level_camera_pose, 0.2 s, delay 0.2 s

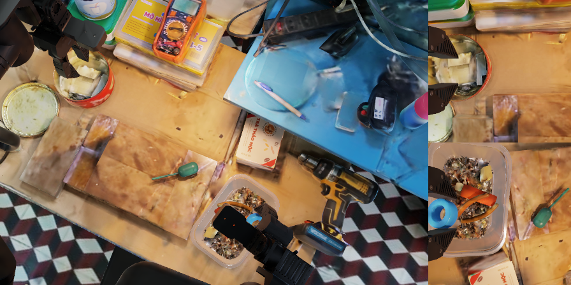R 89 994 69, -11 95 29, 58 -17 79, 44. L -323 954 435, 0 100 0, -43 0 -90, 37. Camera 1108, 0 97 25, 100 0 0
R522748267489595529558483579044 L419739359500600500457500410037

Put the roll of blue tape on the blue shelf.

R525730279479596519536489593000 L419739359500600500457500410038
